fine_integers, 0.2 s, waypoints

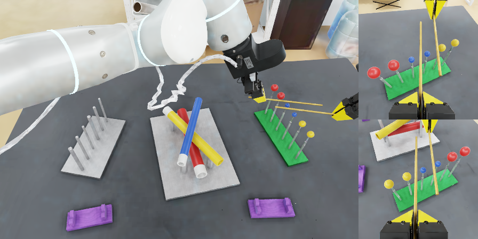R 579 -364 142, 9 49 -86, 98 -21 -2, 3. L 643 -188 143, -10 -50 -86, -98 20 1, 4. Camera 183 23 592, 66 -1 -75, -2 -100 -1
57862,-36417,14208,-21404,-17192,-5620,341,64316,-18838,14326,17077,-20798,4577,373

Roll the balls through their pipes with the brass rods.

57387,-36016,15033,-21362,-17286,-5734,0,63686,-17700,15056,17112,-20919,4577,0
